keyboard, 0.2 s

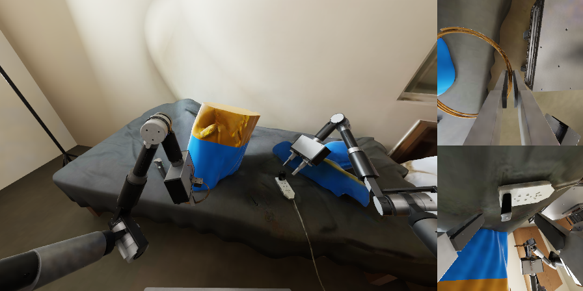R 345 502 516, -60 76 -26, 15 -22 -97, 66. L -87 460 307, 20 97 -14, 4 -15 -99, 5. Base. Camera 588, 0 58 81, 100 -1 0

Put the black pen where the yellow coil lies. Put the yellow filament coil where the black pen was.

L> d70 f27 w9 i2 e5 l1 x5
